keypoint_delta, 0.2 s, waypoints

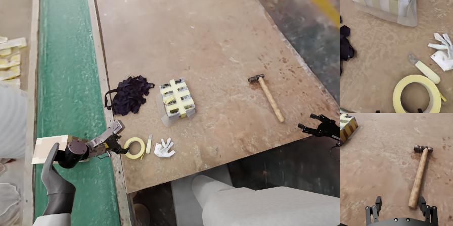R 560 600 169, -46 57 68, 83 1 55, 71. L -270 708 99, 33 91 27, 63 0 -77, 71. Camera 778, -4 94 34, 100 5 0

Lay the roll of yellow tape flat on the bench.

L503510506492500508512501486
